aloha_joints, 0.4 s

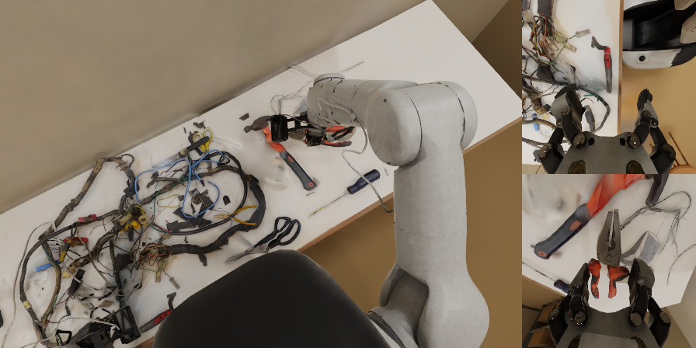R joints -135 74 81 -90 11 -25 7, 451 -380 81, 14 0 -99, 87 -47 13, 72. L joints 36 5 -17 -126 50 -50 -22, 236 287 105, -2 -42 -91, -100 4 0, 99. Camera 170 -41 1006, 26 -16 -95, -53 -85 0
[0.637, 0.084, -0.297, -2.199, 0.864, -0.874, -0.377, 0.82, -2.357, 1.287, 1.408, -1.573, 0.198, -0.438, 0.124, 0.60]

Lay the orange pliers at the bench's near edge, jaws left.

[0.637, 0.084, -0.297, -2.199, 0.864, -0.874, -0.377, 0.83, -2.282, 1.147, 1.243, -1.631, -0.194, -0.457, -0.098, 0.26]
